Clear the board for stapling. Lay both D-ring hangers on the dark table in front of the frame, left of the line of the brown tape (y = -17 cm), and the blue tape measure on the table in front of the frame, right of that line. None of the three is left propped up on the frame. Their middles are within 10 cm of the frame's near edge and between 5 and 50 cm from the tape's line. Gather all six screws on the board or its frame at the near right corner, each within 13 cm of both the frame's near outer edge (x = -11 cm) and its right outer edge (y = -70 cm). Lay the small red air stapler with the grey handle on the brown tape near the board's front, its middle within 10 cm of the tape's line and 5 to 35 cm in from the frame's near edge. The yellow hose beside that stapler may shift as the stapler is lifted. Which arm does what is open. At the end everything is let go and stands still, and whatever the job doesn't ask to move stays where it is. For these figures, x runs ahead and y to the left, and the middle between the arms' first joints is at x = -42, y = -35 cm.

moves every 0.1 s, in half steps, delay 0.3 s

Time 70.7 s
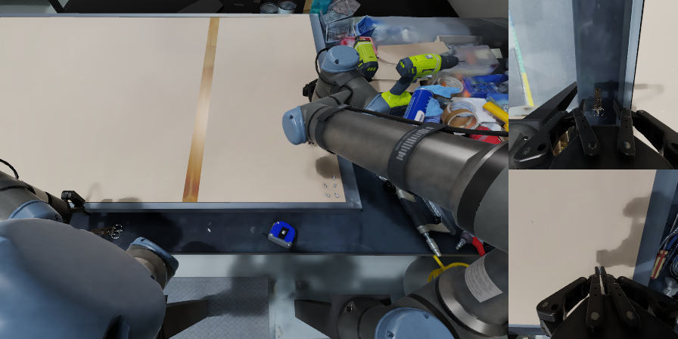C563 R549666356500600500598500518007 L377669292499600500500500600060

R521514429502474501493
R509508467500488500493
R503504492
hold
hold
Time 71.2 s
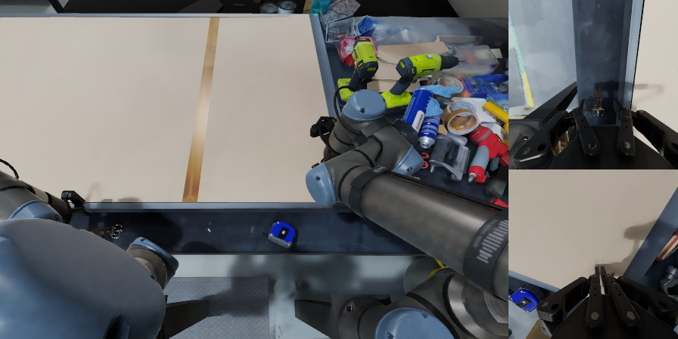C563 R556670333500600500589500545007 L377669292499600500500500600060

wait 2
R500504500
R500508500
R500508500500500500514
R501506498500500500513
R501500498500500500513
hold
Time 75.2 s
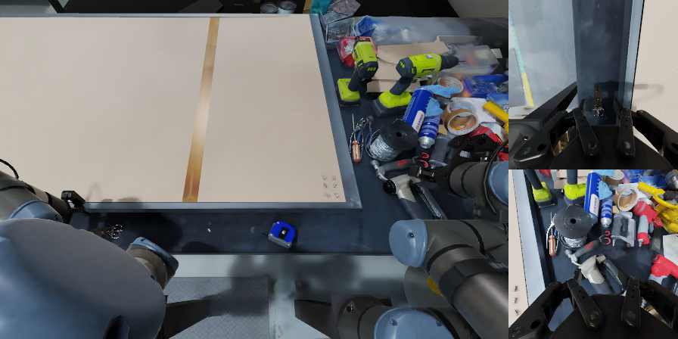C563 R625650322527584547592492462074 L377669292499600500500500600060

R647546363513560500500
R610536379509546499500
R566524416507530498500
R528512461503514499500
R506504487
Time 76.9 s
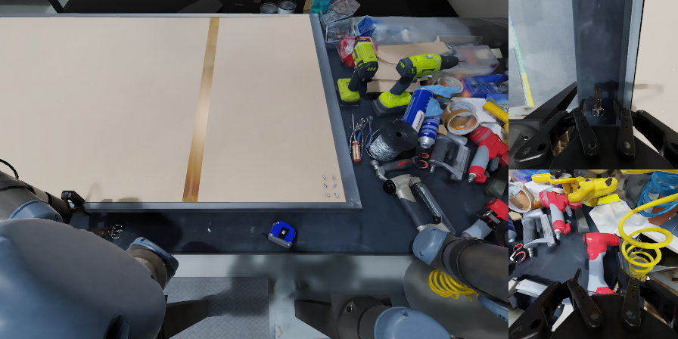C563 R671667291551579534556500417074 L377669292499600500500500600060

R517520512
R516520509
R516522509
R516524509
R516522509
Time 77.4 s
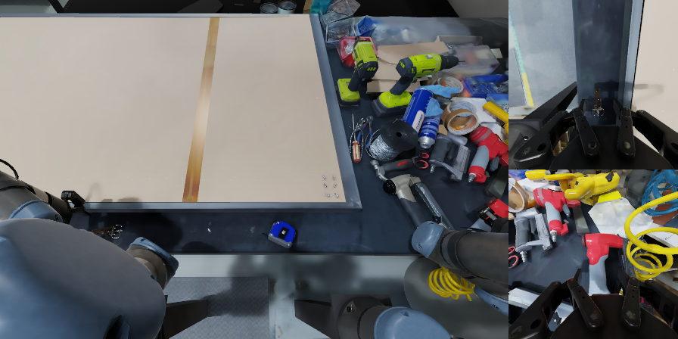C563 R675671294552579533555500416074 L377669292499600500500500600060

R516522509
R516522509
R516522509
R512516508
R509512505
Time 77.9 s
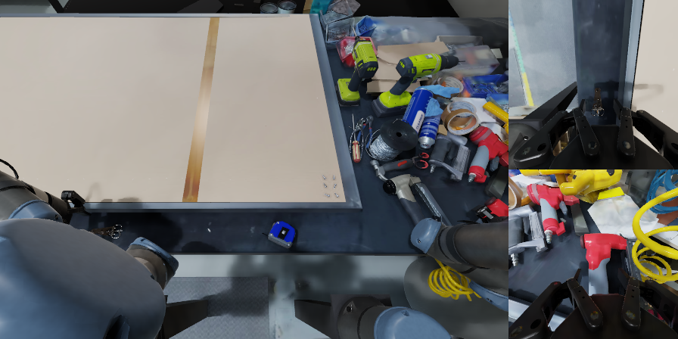C563 R678676296552579533555500416074 L377669292499600500500500600060

R505508504500500500460
R504506501500500500460
R502502501500500500460
R500500500502500501473
R500500500500500500477
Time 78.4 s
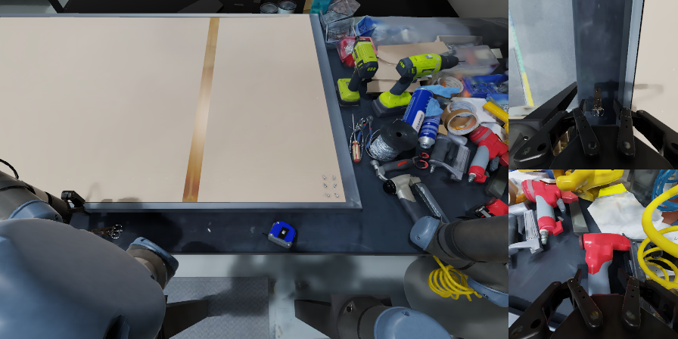C563 R680679297552579533555500416065 L377669292499600500500500600060

R500500500500500500477
R499492504500496500477
R496484507500492500490
R488482517500484500490
R486484523501480498490
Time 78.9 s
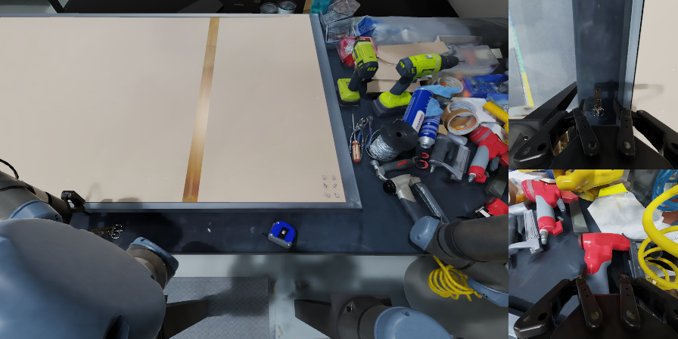C563 R680679297551579533555500416053 L377669292499600500500500600060

R483488526502474501490
R484486524503474499490
R485480520503478499490
R484476518501480498490
R482472511500484500490
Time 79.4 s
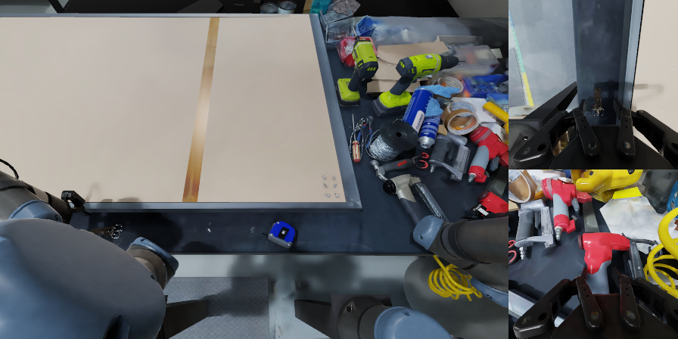C563 R677677301546579540566500425053 L377669292499600500500500600060

R480472508500486500490
R480472504503490499490
R478472501503490499490
R487480500501494498490
R487480500500494500490
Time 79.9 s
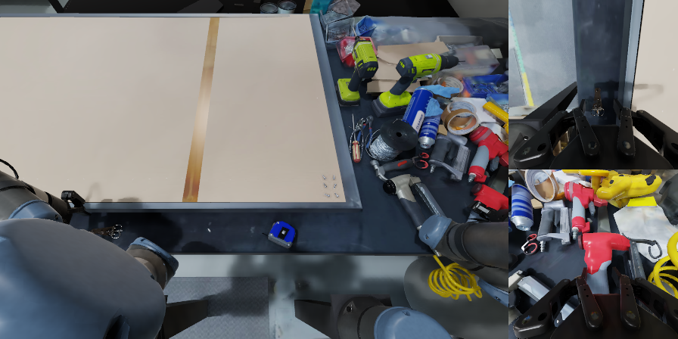C563 R673672304540579546576500435053 L377669292499600500500500600060

R484482497500494500490
R476474496502492501490
R475476494501492498490
R484484497
R494492500
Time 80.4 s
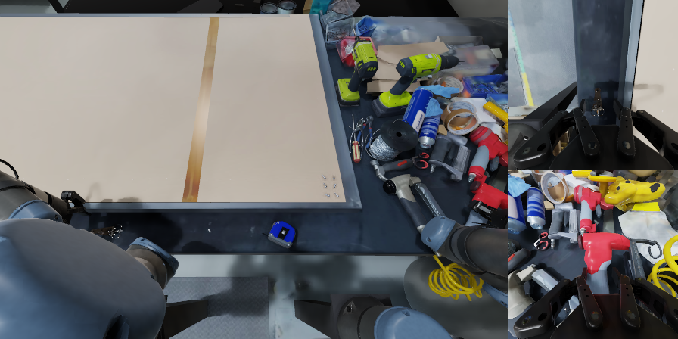C563 R668667303537579549580500439053 L377669292499600500500500600060

hold
hold
R485486514503496499490
R441456544503486497490
R382422575506472494490
R339402585508460490490
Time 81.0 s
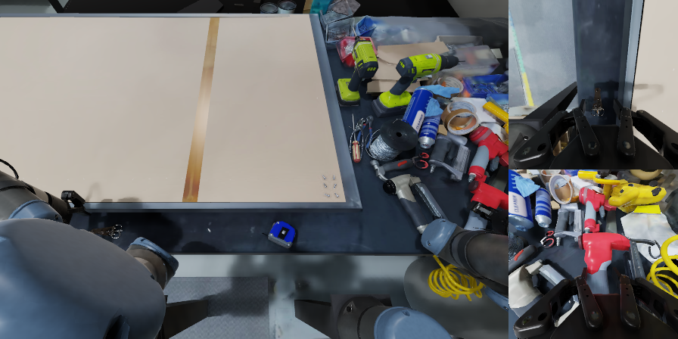C563 R666665303536579550581500442053 L377669292499600500500500600060

R324406572510458489490
R344424549511462491490
R392452527508474494490
R453480510505488497490
R489494503
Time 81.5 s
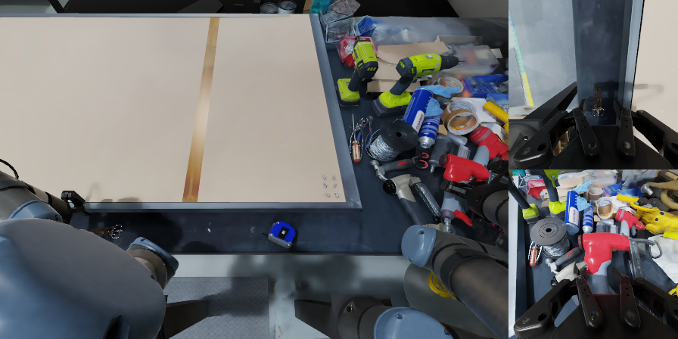C563 R633647319526574563594497466053 L377669292499600500500500600060

hold
hold
hold
R493498508500498500490
R474494534499492502490
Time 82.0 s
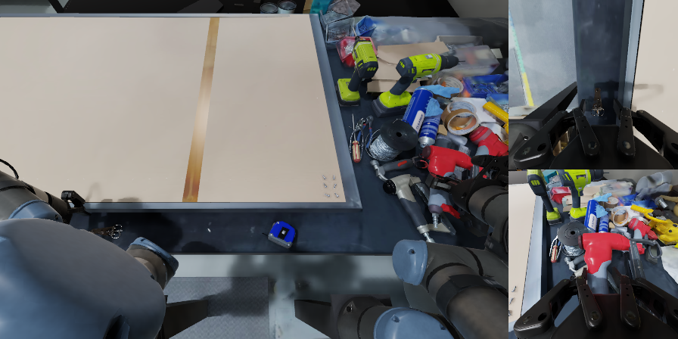C563 R627644320523572565596496471053 L377669292499600500500500600060

R441492571497482501490
R401492608497470501490
R358494634497460501490
R320496649497454501490
R274498653496448501490
R233508643496444501490
R317508587497462501490
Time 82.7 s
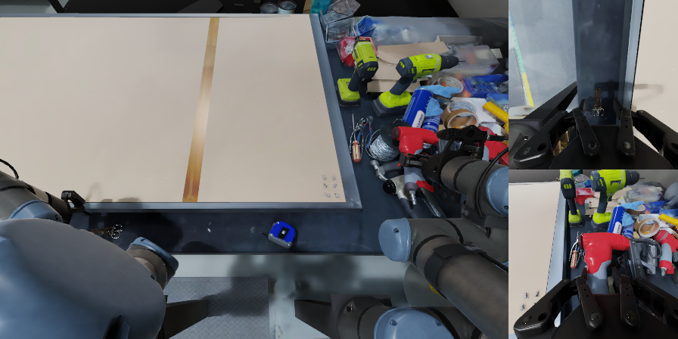C563 R603643343506574567600497494053 L377669292499600500500500600060

R296516569497460501490
R253520557496456501490
R270518550496460501490
R267526522496460499490
R240536496496456499490
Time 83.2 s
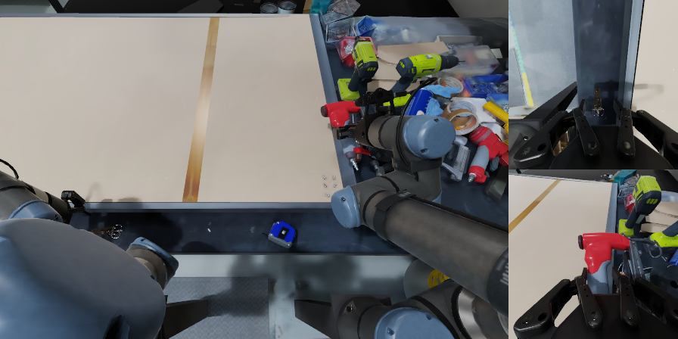C563 R551645367481575563595498530053 L377669292499600500500500600060

R262530494498460499490
R278534470498464499490
R267540446498462499490
R286534448497464501490
R317536435496470499490
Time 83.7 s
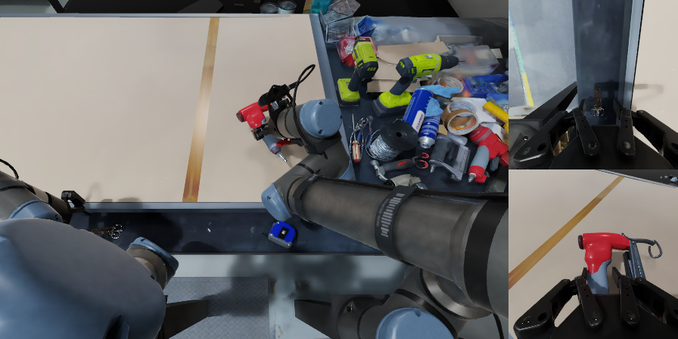C563 R504651368466577554583499555053 L377669292499600500500500600060

R327538425499470497490
R282548396497462497490
R345540415498472499490
R405522443498484499490
R460512474500492500490
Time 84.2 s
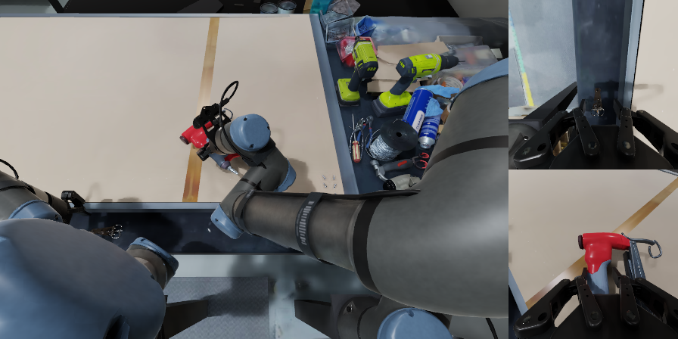C563 R457660353453578541565500576053 L377669292499600500500500600060

R490502492
hold
hold
hold
R500508500
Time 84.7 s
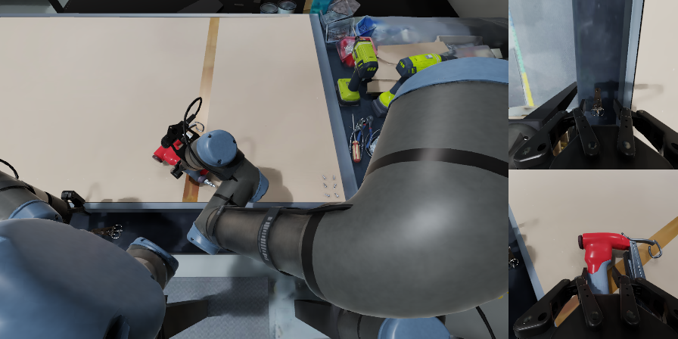C563 R440664344450579535557500582053 L377669292499600500500500600060

R500518500
R500520500
R500514500
R500506500500500500520
R500504500500500500520
R500500500500500500520
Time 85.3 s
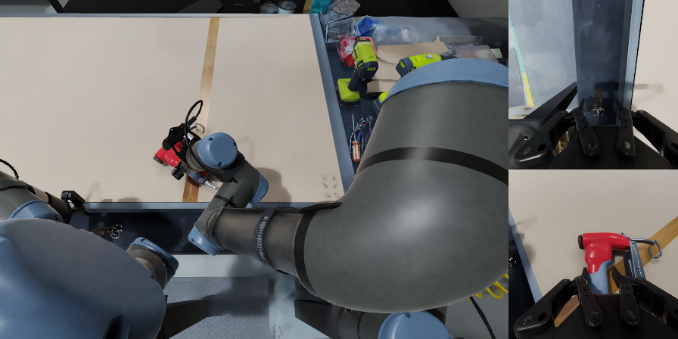C563 R440667344449579535557500582053 L377669292499600500500500600060

R503502499500500500513
R508494494
R513486492
R514476490
R515476488
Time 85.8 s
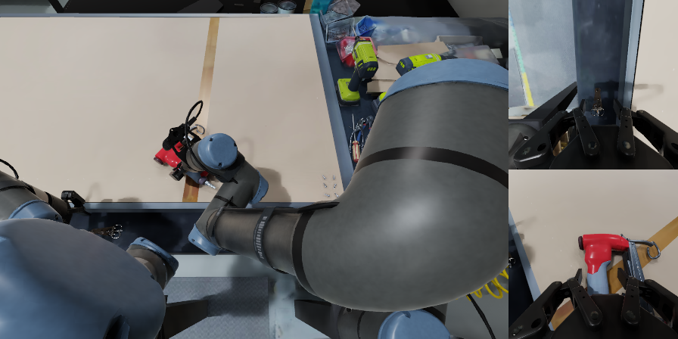C563 R440667344449579535557500582072 L377669292499600500500500600060

R515476488
R516476489
R516474489
R516474489
R515476488
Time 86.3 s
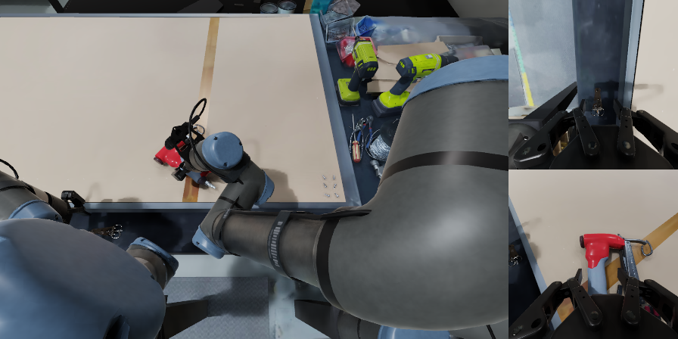C563 R443662341449579535557500582072 L377669292499600500500500600060

R515476488
R515476486
R516476489
R509484492
R504492495
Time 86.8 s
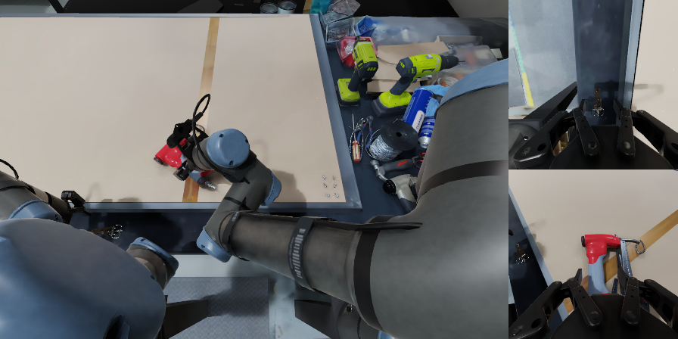C563 R447657339449579535557500582072 L377669292499600500500500600060

R501500498
hold
hold
hold
hold
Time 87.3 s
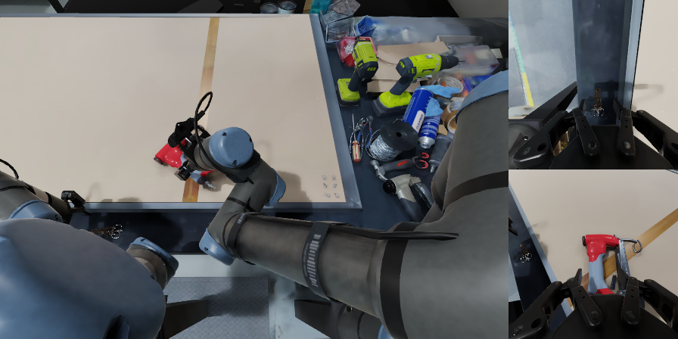C563 R448654338449579535557500582072 L377669292499600500500500600060

hold
hold
hold
hold
hold
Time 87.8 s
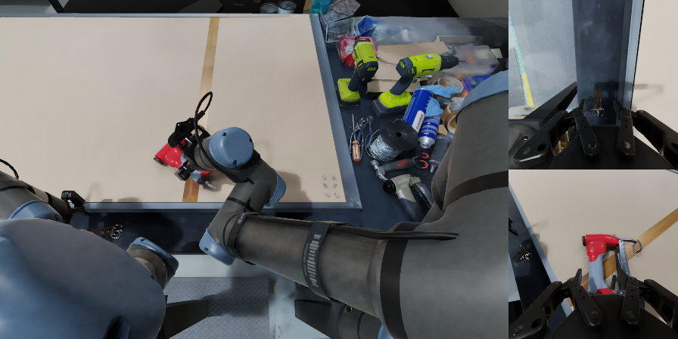C563 R448654338449579535557500582072 L377669292499600500500500600060

hold
hold
hold
hold
hold
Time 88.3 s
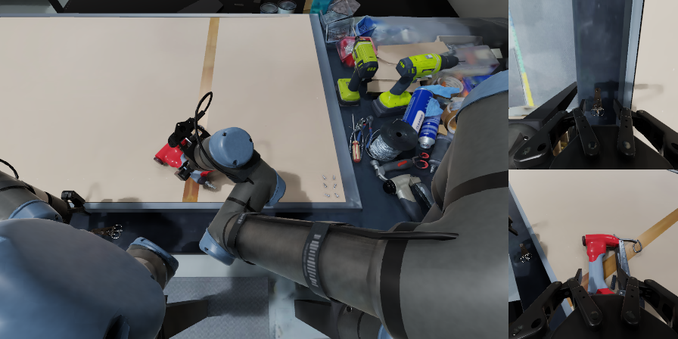C563 R449654338449579535557500582072 L377669292499600500500500600060

done
